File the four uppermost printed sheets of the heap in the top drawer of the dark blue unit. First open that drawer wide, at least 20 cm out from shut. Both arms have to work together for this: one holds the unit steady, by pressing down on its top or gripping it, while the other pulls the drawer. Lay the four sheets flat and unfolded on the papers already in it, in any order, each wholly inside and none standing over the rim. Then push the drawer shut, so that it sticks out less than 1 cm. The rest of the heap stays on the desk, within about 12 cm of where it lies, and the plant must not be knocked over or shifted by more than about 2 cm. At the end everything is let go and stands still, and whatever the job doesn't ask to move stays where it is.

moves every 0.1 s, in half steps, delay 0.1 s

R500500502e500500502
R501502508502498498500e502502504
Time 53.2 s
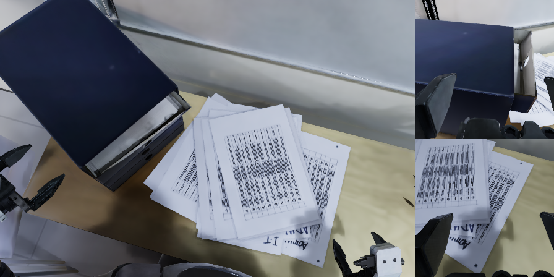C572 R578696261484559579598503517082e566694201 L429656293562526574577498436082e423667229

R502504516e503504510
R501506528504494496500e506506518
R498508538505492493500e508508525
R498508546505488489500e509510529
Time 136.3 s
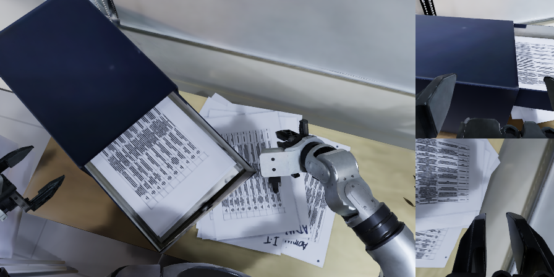C572 R538678309469580552484442580018e575641245 L428660293564526572575499434081e424664226

R572670411460512484500e528546473
R561668386456510484500e525544465
R548652369456506486500e521538464
R533626362461504490500e516530462
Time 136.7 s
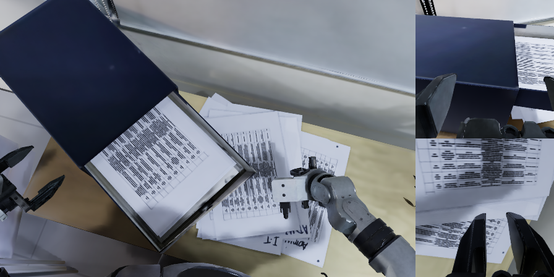C572 R551708292481593531488466593018e580649240 L428660293564526572575499434081e424664226

R520598372467502493500e513522463
R508570391474498496500e507516469
R501544426482498500500e504510480
R498520460490498501500e501504490
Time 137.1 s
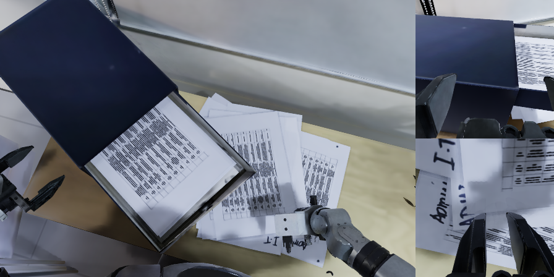C572 R556724273485598514490484598018e582653234 L428660293564526572575499434081e424664226

R496508480494498501500
R497506486
R497504486
R497504488
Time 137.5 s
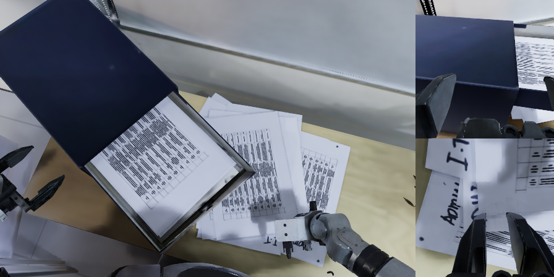C572 R556726270485598513489486598018e582653233 L428660293564526572575499434081e424664226

R495504488
R497504490
R497502492
R500502496
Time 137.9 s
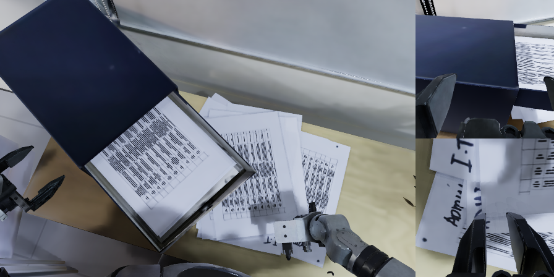C572 R555726269485598511489487599018e582653233 L428660293564526572575499434081e424664226

hold
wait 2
R500512498494500499500
R500524498488500497500
R502532498486500497500
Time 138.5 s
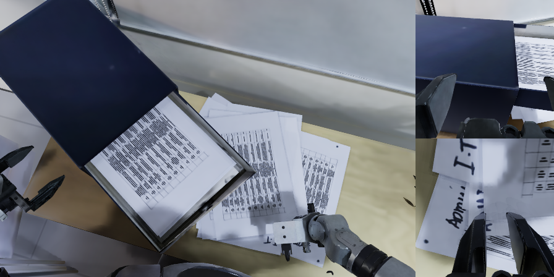C572 R555727269485598509488489599018e582654234 L428660293564526572575499434081e424664226

R506534499484502496500
R504530498486502497500
R502526500490502499500
R504522500
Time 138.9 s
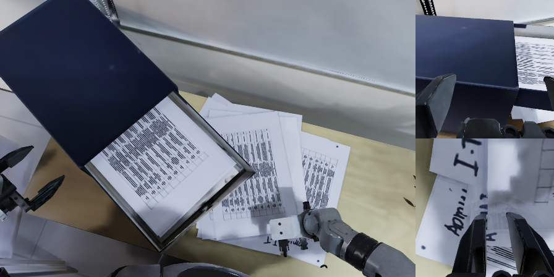C572 R555733268487599500487498599018e582657240 L428660293564526572575499434081e424664226

R500514500
R498506502
R498502502502500500482
R498500502500500500482
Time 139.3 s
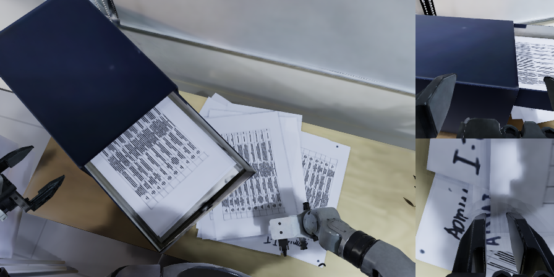C572 R555735268487599499487500599014e582659241 L428660293564526572575499434081e424664226

R498500502500500500492
R500500502500500500493
R498500502502500500493
R498488502504500502493
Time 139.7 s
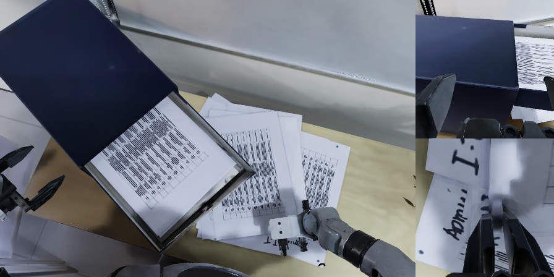C572 R555735268487599499487499599009e582659241 L428660293564526572575499434081e424664226

R498476504508500501493
R499466506512500501493
R495464509514498503493
R495464509514498503492
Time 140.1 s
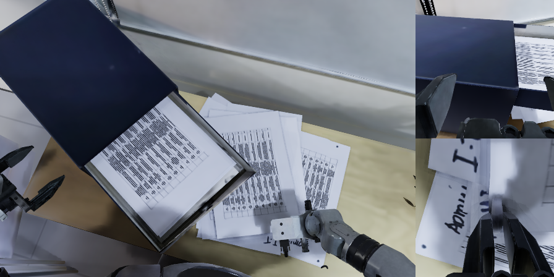C572 R556732269487599503488495599009e582656239 L428660293564526572575499434081e424664226

R495464509512498503492
R493462509514496503492
R495468507512496501492
R494480505506496501492
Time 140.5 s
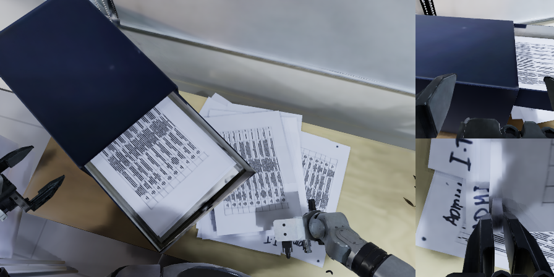C572 R556726270486598511489488599009e582654234 L428660293564526572575499434081e424664226

R496490502
R498496502
R500496504
R500496504
